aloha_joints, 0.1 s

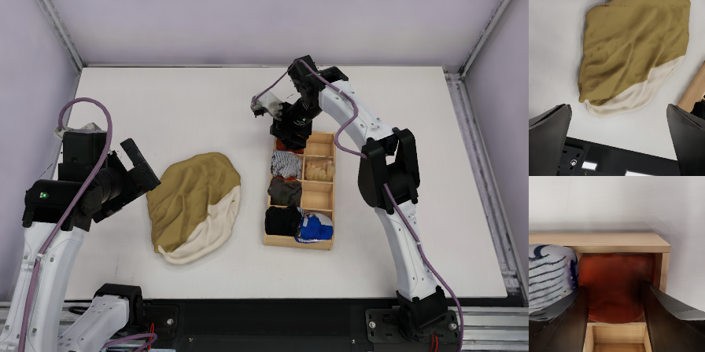R joints 25 140 128 -63 -25 -56, 446 -42 55, 3 48 -88, 100 -8 -1, 44. L joints -5 52 64 -63 -5 -37, 214 278 220, 64 3 -77, 43 -84 32, 86. Camera -171 13 947, 50 1 -87, 2 -100 0
[-0.088, 0.902, 1.113, -1.099, -0.082, -0.639, 0.99, 0.444, 2.438, 2.231, -1.107, -0.439, -0.983, 0.50]

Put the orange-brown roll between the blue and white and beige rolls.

[-0.088, 0.902, 1.113, -1.099, -0.082, -0.639, 1.00, 0.443, 2.422, 2.227, -1.105, -0.441, -0.983, 0.00]
